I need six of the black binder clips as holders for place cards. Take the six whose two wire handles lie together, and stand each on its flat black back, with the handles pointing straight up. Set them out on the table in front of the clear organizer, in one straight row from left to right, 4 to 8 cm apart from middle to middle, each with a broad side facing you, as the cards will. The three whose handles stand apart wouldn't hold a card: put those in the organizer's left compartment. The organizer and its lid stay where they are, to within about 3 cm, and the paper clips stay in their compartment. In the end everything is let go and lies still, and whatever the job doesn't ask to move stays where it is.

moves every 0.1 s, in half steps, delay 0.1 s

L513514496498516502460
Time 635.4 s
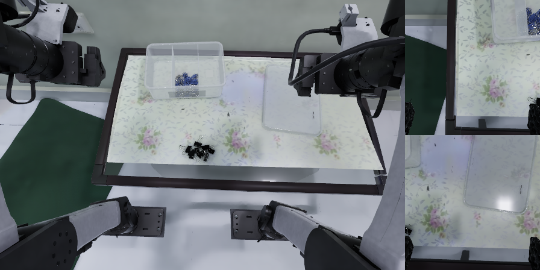C568 R560593315501589546600500496094 L438590323499588548600503496094

L525530490496532503460
L538540487497546505461
L548532486503554504480
L553522489509558503490
L553520489511560502500
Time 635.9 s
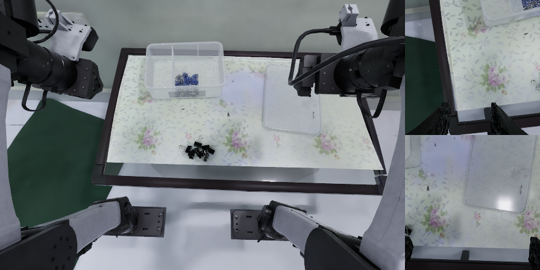C568 R560593315501589546600500496094 L442599320505592540597504478035

L553524491511562502500
L555526491511562502500
L555526491511562502500
L555526489510562500500
L555526489510562500500
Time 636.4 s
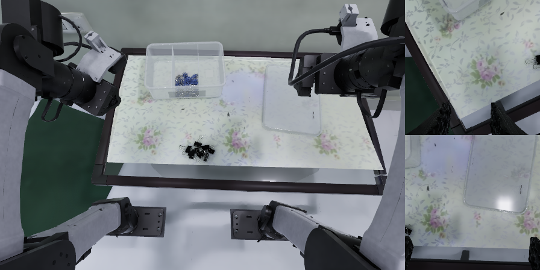C568 R560593315501589546600500496094 L450608317516592535584506446035

L555526487510562500500
L555526487510562500500
L555526487512560500500
L555528487512560500500
L554528485512560500500
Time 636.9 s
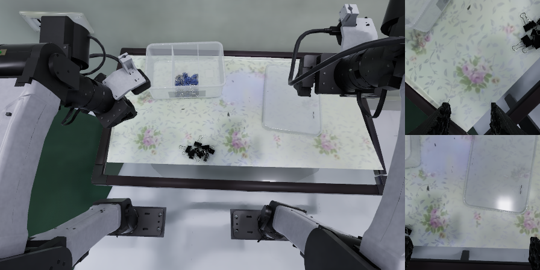C568 R560593315501589546600500496094 L458617314524593527560508421035

L552528485510560498500
L552528485510560498500
L552530485510560498500
L552532483508560499500
L552536483508558499500
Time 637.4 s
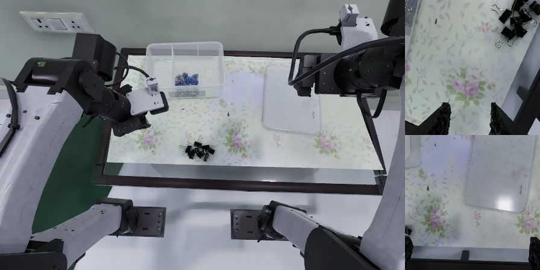C568 R560593315501589546600500496094 L465624310529594521532511406035

L552538483508558497500
L552540483506558497500
L550540485504558497500
L552542485504558497500
L552542481504558497500
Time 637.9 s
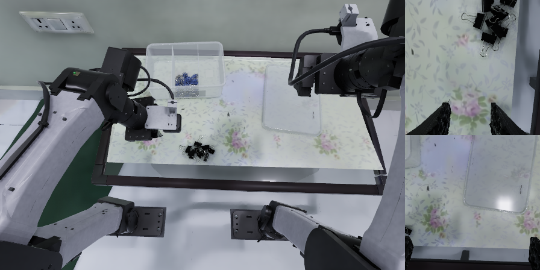C568 R560593315501589546600500496094 L473633307532594512495515401035

L549542479505558495500
L549542479505558495500
L549542479503558495500
L551542479503558495500
L547540480503554495500
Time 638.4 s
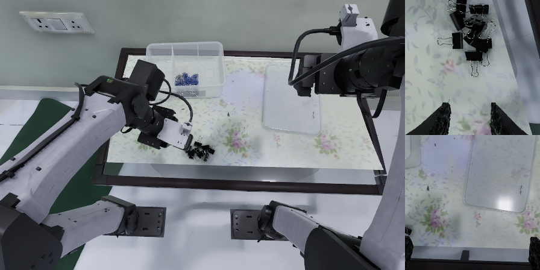C568 R560593315501589546600500496094 L480641304532595505464517408035

L541534479503548495500
L535528480501542494500
L526518483499530494500
L521516482497524494500
L521516480497522494500
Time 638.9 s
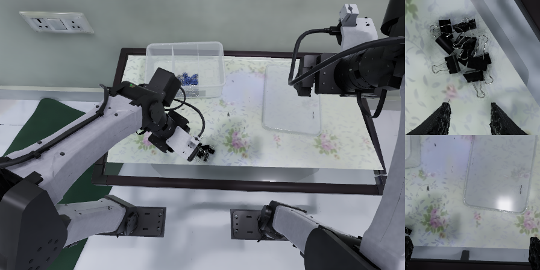C568 R560593315501589546600500496094 L486648303532595500440520423035

L521518478495522495500
L521518478493522495500
L521518478493522497500
L520518476493522495500
L516514477493518495500
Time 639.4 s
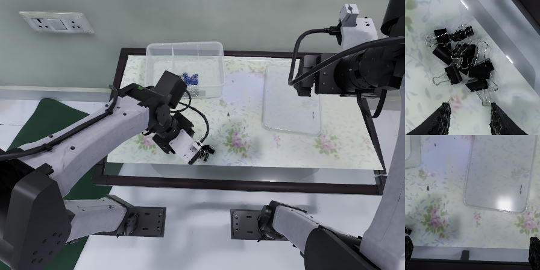C568 R560593315501589546600500496094 L489651302532595498432522430035

L511508480493512495500
L509506480493508495500
L508504478491506495500
L508504478491506495500
L508504478491506495500
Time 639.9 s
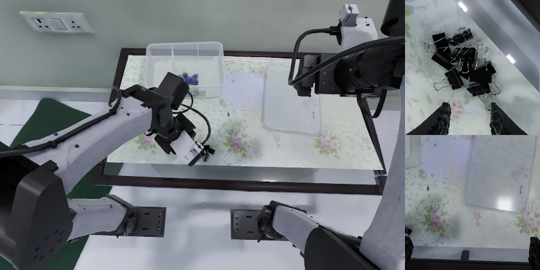C568 R560593315501589546600500496094 L490652302532595498429522433035

L505504481491504497500
L502504486492504499500
L500502488494502501500
L498500490
L497498492
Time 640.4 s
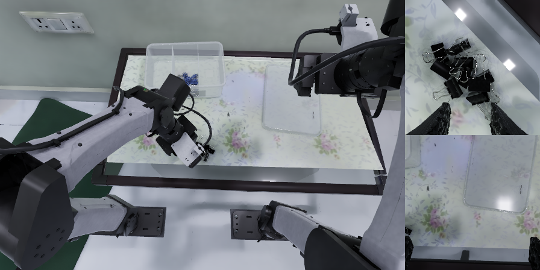C568 R560593315501589546600500496094 L491652300534594495428522434035

L495498495
L495498495
L496498499
hold
hold
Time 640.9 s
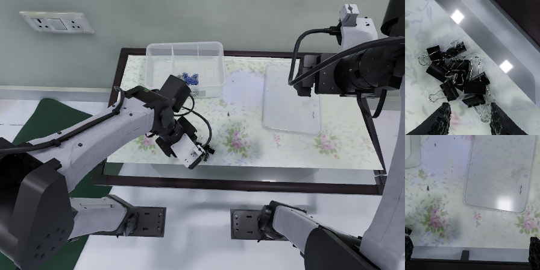C568 R560593315501589546600500496094 L490652299533594493427520434035

L501498504
L501498504
L501498504
L501498504
L501498504
L501498504
L504514501500500500500
L506528499498500500500
L506534499
L506530499
L506520501
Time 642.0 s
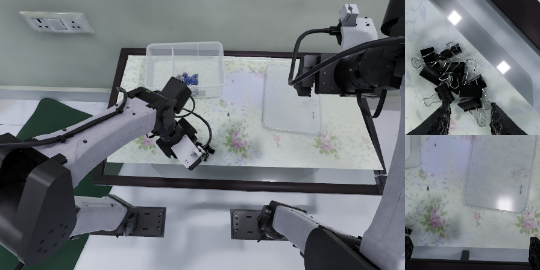C568 R560593315501589546600500496094 L490655298532594491427518434035

L507512503
L507512503
L504510501
L504506501
L505514503
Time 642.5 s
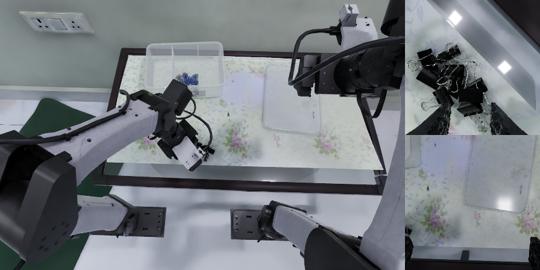C568 R560593315501589546600500496094 L491656299533594491427519435035

L505520503
L502524502
L502520502
L505516505
L505516505500500500500
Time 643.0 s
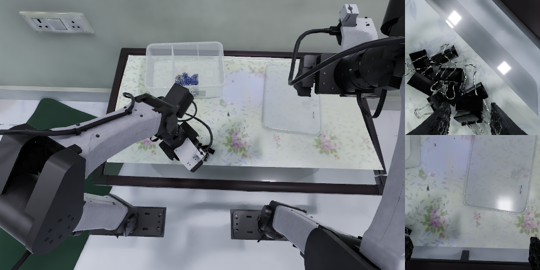C568 R560593315501589546600500496094 L491660299533594491427519434035

L503518504
L502514502
L500508502
hold
hold
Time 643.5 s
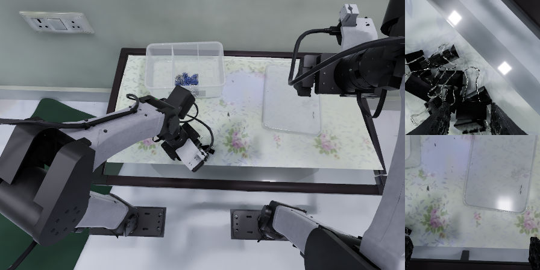C568 R560593315501589546600500496094 L492663299533594491427519434035

hold
hold
hold
L498500498498500500482
L498500498498500500482
L498500498498500500491
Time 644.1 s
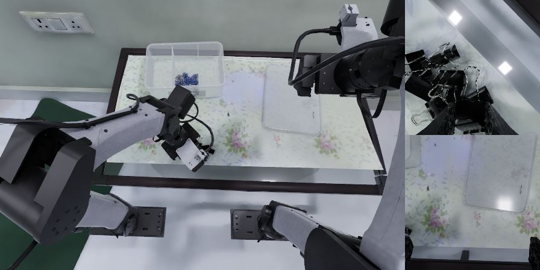C568 R560593315501589546600500496094 L492663299533594491427519434025

L500500498498500500494
L500500498498500500494
L500500498498500500494
L500484490498500500504
L501470482
L496444478
L494418479
L496424489
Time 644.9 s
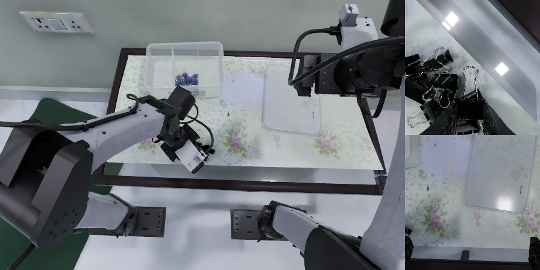C568 R560593315501589546600500496094 L492661297532594489427517434023

L499446492
L496472487
L498480490
L501480494
L502480498
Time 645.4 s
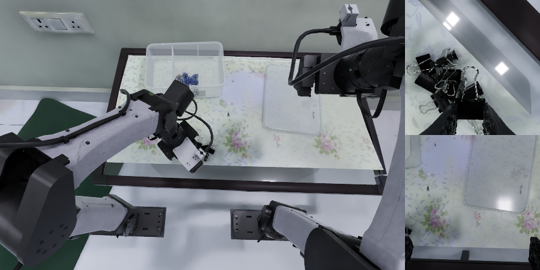C568 R560593315501589546600500496094 L491655297532594489427517434023

L504480499
L504484501
L504490501
hold
hold
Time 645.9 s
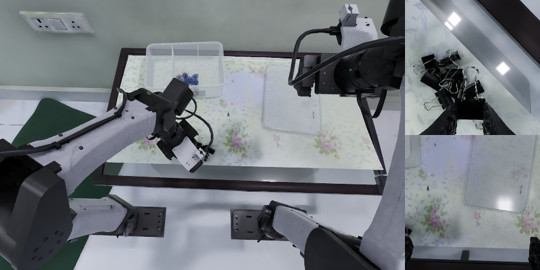C568 R560593315501589546600500496094 L491653296532594490427518434023

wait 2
L472504513499496508500
L445508524497492517500
L440510527497492519500
L422524530496490525500
L417534524493492530500
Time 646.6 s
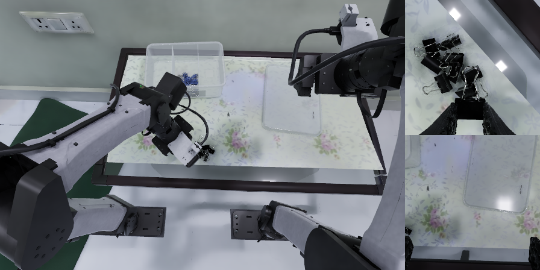C568 R560593315501589546600500496094 L488651299532595492430517431023

L417536522491494530500
L432542518492498526500
L445546513494500521500
L455548508495502519500
L459546507497502517500
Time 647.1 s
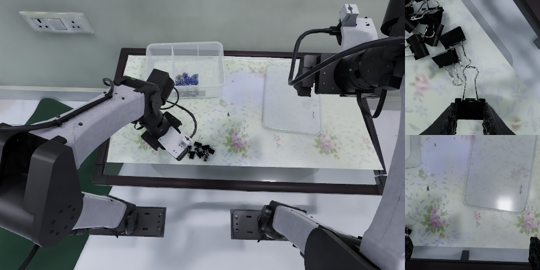C568 R560593315501589546600500496094 L477656303522597489434506425023

L463544508498502514500
L467544508498502514500
L468544505498502513500
L472544503500502510500
L474546500500502510500
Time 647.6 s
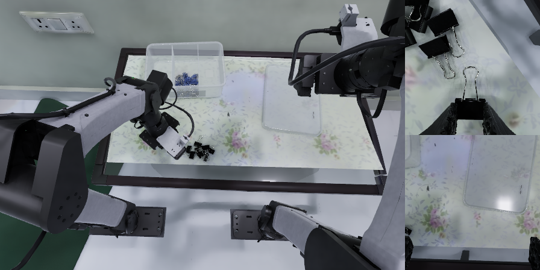C568 R560593315501589546600500496094 L474659305518598488435503424023

L478546500500504510500
L478542502500504510500
L480536501500504510500
L480530499499504508500
L479530497499504508500
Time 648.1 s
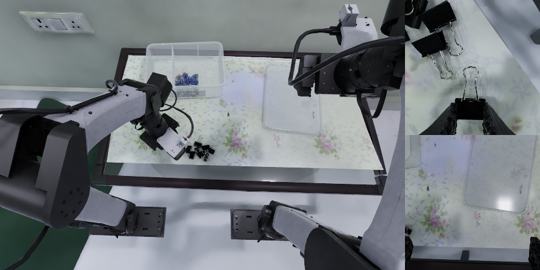C568 R560593315501589546600500496094 L474661305518598488435503424023

L479530497499504508500
L479530497499504508500
L482524499499502508500
L488512502
L494504503
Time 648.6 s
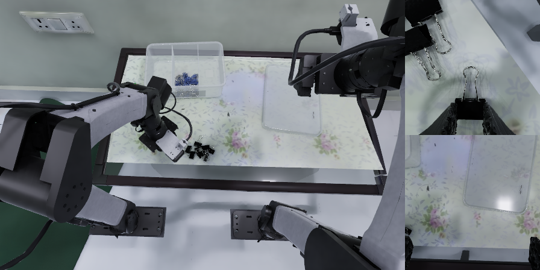C568 R560593315501589546600500496094 L472664304515598487434500425023

hold
hold
hold
hold
L500500498498500500514
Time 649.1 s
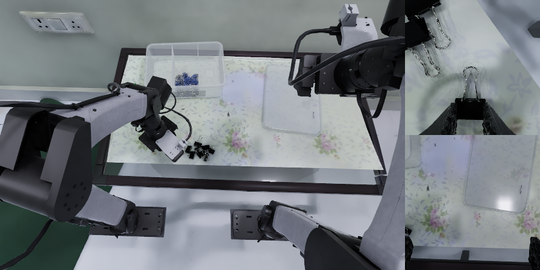C568 R560593315501589546600500496094 L471665305514598488433501425023

L500500498498500500512
L500500498498500500508
hold
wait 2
L502498498510500510500
L502498498518500521500
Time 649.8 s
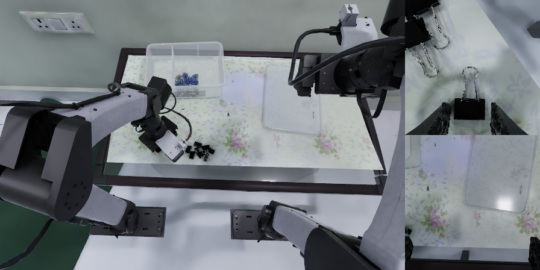C568 R560593315501589546600500496094 L471665305513598488433500425035

L504498497527498528500
L508490509536498530500
L505488515542494531500
L501490520544492533500
L502492522546490533500
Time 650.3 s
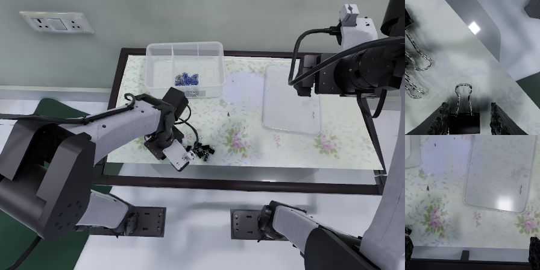C568 R560593315501589546600500496094 L472667302497600497430496428035

L502492522546490533500
L504496522546490531500
L504498522546490531500
L504500522536490520500
L501500520526490510500
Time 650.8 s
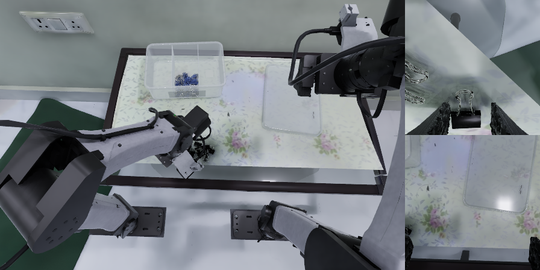C568 R560593315501589546600500496094 L472667302473594520430495429035

L501500518518490501500
L502500514514492500500
L502500512512494500500
L502500510510496498500
L501500508508498499500
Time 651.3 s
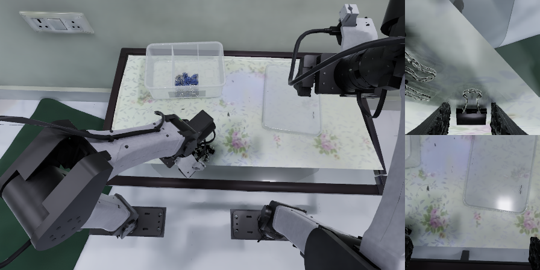C568 R560593315501589546600500496094 L472667304469591526433498426035

L503500504
hold
hold
hold
L502498500500500498482
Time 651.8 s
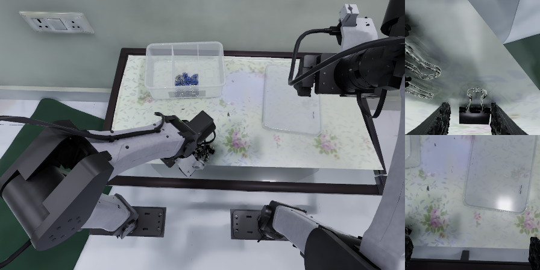C568 R560593315501589546600500496094 L472667305469591528433500425035

L502498500500500498482
L504500499500500498490
L504500499500500498494
L504500499500500498494
L504500499500500498494
L504484499500500498504
L504470499
L504440499
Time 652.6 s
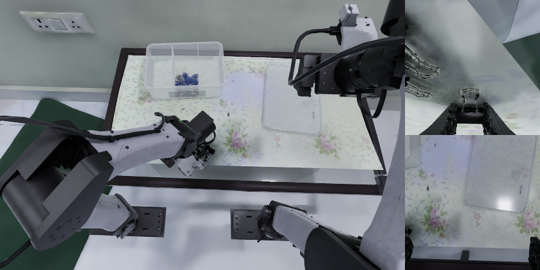C568 R560593315501589546600500496094 L472667305468590529433501425023

L502412500
L502424498
L494452491494500503500
L487482482489500508500
L487488484491500508500
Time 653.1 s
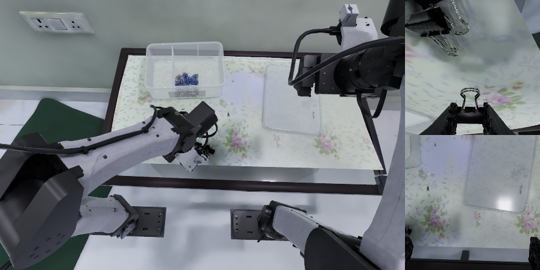C568 R560593315501589546600500496094 L474657307471591531434505425023

L492488489493500505500
L495488493494500503500
L497488494
L497492496
L498494498
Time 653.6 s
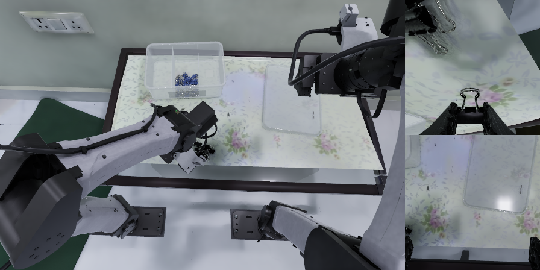C568 R560593315501589546600500496094 L472656305469591529434501425023

L500496500
L502496502
hold
hold
hold
R486526498498494500460 L497500507497492494500
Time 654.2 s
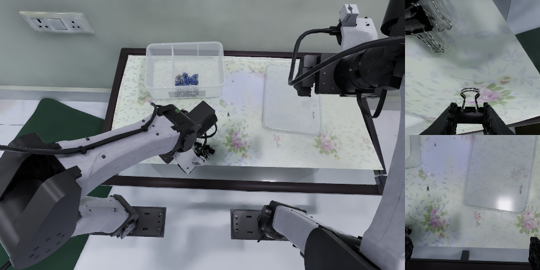C568 R560593315501589546600500496094 L472656305469591528434500425023

R471552499496490499460 L496500511492484489500
R461570499496486499463 L494500513490478488500
R458566503502484498481 L490504514487472486500
R461558507508486497491 L489512508485472486500
R463556508508488497500 L489518504482472487500
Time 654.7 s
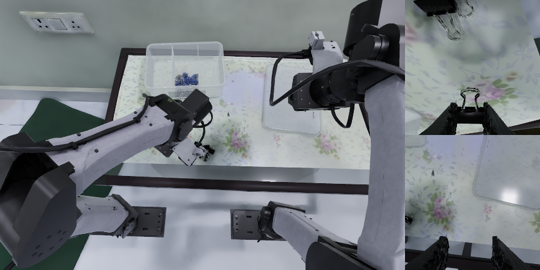C568 R553607313496592539600502505037 L472653308474594523442504419023

R461558511507488495500 L489520504482472487500
R464560512507488495500 L491518506483470485500
R466560512507488495500 L491518506483470483500
R466560512508488497500 L493518505483470483500
R464560512508488497500 L493518505485470482500
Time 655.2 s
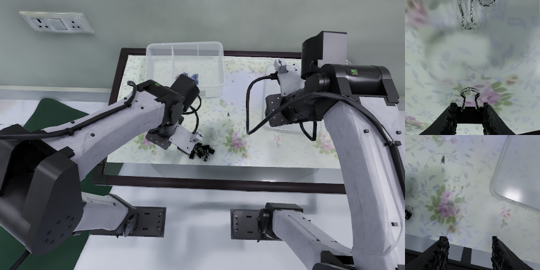C568 R544622312492593535599502517037 L470654311481597513458504409024

R462560513508488497500 L495518505485472482500
R462560515508488497500 L495518507486472480500
R462562515508488497500 L495518509486470480500
R462564515506488497500 L497518509486470480500
R476542514506494497500 L498518513488466476500
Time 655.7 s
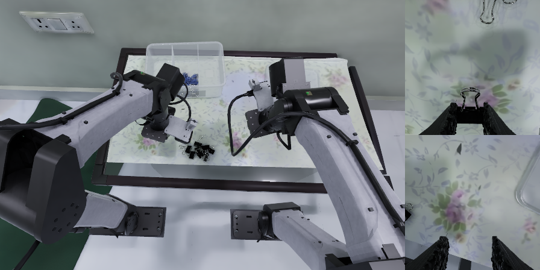C568 R536637312489594533596501528037 L468654313491599506476504403024

R489520516506500497500 L496518515489462471500
R499504516508502497500 L495518517491460469500
R500502510 L498518523492458467500
R501504506 L503518528496458466500
R502506502 L506516534500458464500
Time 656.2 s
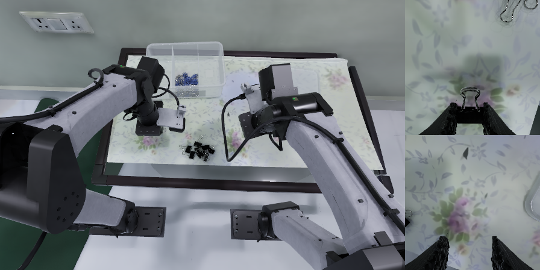C568 R534640314489593535595500530037 L465654315505600500501500400024

R502506500 L507516539506456462500
R502504498 L505518540508456462500
L504520538510456464500
L504518534510456464500
L502512538514456465500
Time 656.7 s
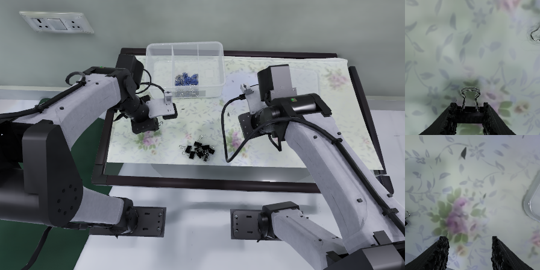C568 R534641314490593535595498530037 L464655320523597506529499404024

L501506542518456464500
L502500546525456465500
L500498549526456465500
L499496551529456467500
L497494553531456468500
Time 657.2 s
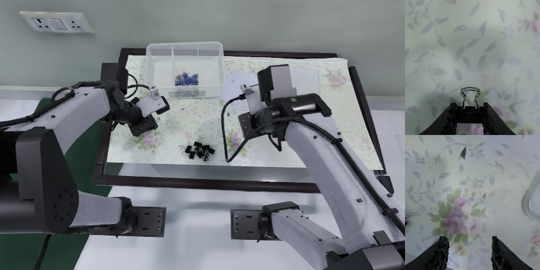C568 R534641314491593535595498530037 L462656323535592519554497416024

L497492555533456470500
L496490558535456470500
L492488562538454471500
L488484563540454473500
L489480565543454476500
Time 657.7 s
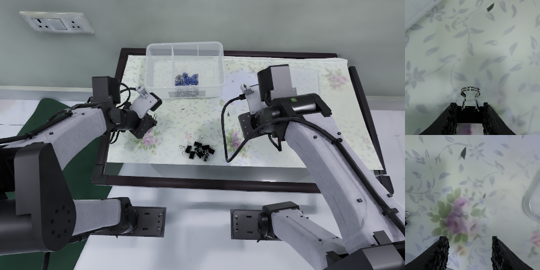C568 R534641314491593535595498530037 L461658327539584538573497432024

L487474567545454478500
L483472568547454480500
L477468569548452484500
L473466569551450487500
L473462569553450491500
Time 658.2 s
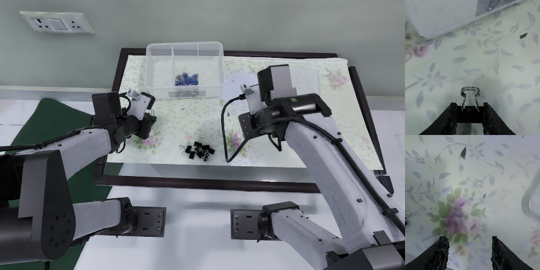C568 R534641314491593535595498530037 L459660333533572561590495457024

L473462568554450493500
L470466564552448493500
L466464561552446495500
L465458559554446495500
L468466550548458498500
